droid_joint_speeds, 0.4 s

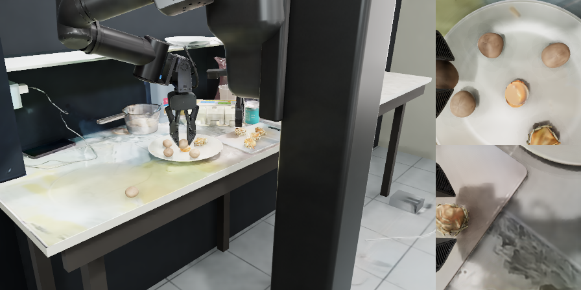R joints 88 -116 -53 -119 -108 46 -33, 260 -273 55, 1 0 -100, 57 -82 0, 46. L joints 105 148 68 -118 139 23 70, 230 42 71, 0 0 -100, -50 -87 0, 30. Camera -658 817 517, 64 -68 -36, -73 -69 1

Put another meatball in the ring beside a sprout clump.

[0.00, 0.01, 0.01, 0.00, 0.00, 0.00, -0.01, 0.55, 0.14, 0.71, 0.08, 0.52, 0.31, -0.66, 0.15, 0.78]
